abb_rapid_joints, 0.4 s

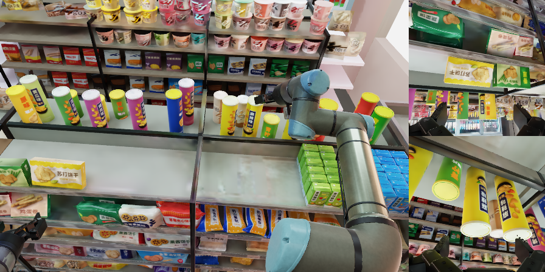R joints 78 -60 57 -130 -70 -21, 878 -263 299, 68 21 -70, -29 96 0, 87. L joints 89 -120 145 -177 -75 -7, 419 497 204, 85 26 -46, -29 96 1, 88. Camera 2 6 939, 72 -3 -69, -1 -100 3
T_ROB_R: MoveAbsJ [77.6,-59.7,56.9,-129.6,-69.9,-20.9], vmax, fine, tool0;
T_ROB_R: g_MoveTo 87.4;
T_ROB_L: MoveAbsJ [89.4,-120.0,145.0,-177.2,-74.9,-7.5], vmax, fine, tool0;
T_ROB_L: g_MoveTo 87.6;

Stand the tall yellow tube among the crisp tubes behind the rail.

Stop;
